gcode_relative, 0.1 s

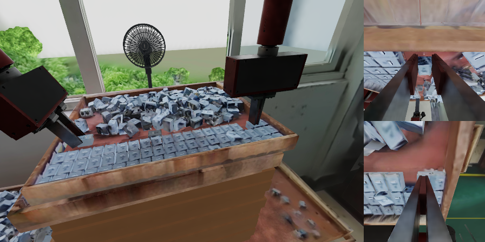R 409 -260 11, 0 0 -100, 3 -100 0, 0. L 441 153 5, 2 -41 -91, 100 4 1, 19. Base. Head -14 30. Camera 85 -11 216, 85 -18 -49, -22 -98 -2

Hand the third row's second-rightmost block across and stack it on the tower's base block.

T1 G91 G1 X0.1 Y0.1 Z-1.5
T2 G91 G1 X-0.2 Y0.3 Z-1.1 A0.2 B0.1 C-0.1 S0.0
